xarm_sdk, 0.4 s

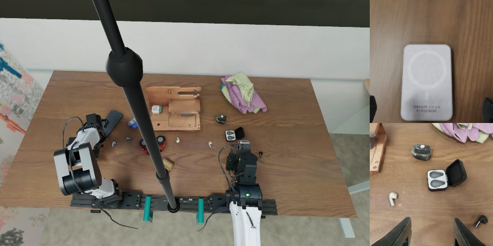R 196 -255 158, 84 -3 -54, -3 -100 1, 35. L 198 418 69, -7 56 -83, 99 14 1, 91. Camera -152 -36 1001, 49 0 -87, 3 -100 1
right.set_servo_cartesian([195.8, -255.5, 158.0, 178.7, -57.4, -0.7])
right.set_gripper_position(326)
left.set_servo_cartesian([197.7, 418.2, 69.0, 179.3, -34.4, 98.4])
left.set_gripper_position(850)

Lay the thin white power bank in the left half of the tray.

right.set_servo_cartesian([193.8, -255.3, 147.8, 178.8, -55.7, -0.4])
right.set_gripper_position(314)
left.set_servo_cartesian([193.8, 419.1, 66.7, 179.9, -34.6, 98.5])
